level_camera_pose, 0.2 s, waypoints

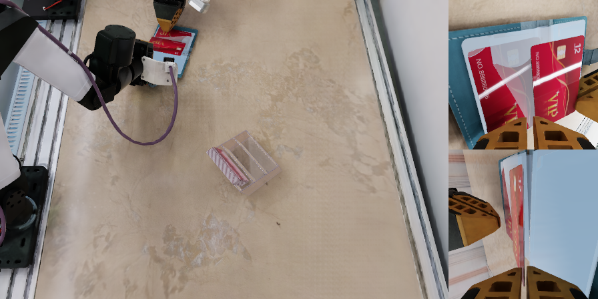R -171 717 610, 26 50 83, -16 87 -47, 1. L -135 718 687, -17 74 -65, -20 -67 -71, 0. Camera 753, 1 90 44, 100 -1 0
R457679402526550583484587453001 L466680422483574435480433429000

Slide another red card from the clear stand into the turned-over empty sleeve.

R457679402526550583484587453000 L466681422481575436480433428000
